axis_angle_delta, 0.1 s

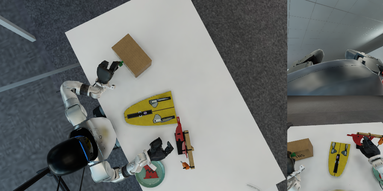R 311 -152 214, 50 52 69, 85 -44 -29, 40, tips -25 57 123, -25 111 123, -53 48 55. L 250 314 122, 82 27 -50, 48 14 87, 38, tips 26 57 122, 30 111 119, 58 47 55. Camera 298 64 1049, 2 4 -100, 92 -40 0

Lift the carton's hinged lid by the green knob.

right rotation: 0.85 0.52 -0.08 0.1; gripper: 3.8; thumb: 0.0 0.0 0.0; middle: 0.0 0.0 0.0
left position: 0.6 0.2 -0.7; rotation: -0.37 0.53 -0.76 0.8; gripper: 4.4; thumb: 0.0 0.1 0.0; index: 0.0 -0.1 0.0; middle: 0.0 0.0 0.0
